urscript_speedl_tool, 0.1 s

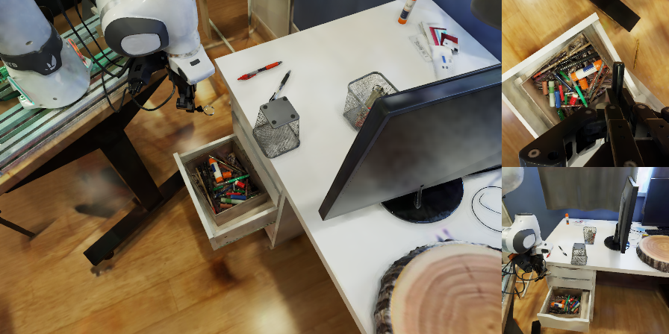R -156 689 536, -4 100 -2, 11 3 99, 9. Camera 681, 1 89 46, 100 -1 0

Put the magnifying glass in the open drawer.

speedl(in_tool([-0.059, -0.081, 0.081, -0.03, 0.00, 0.01]), a=5)
rq_move(254)
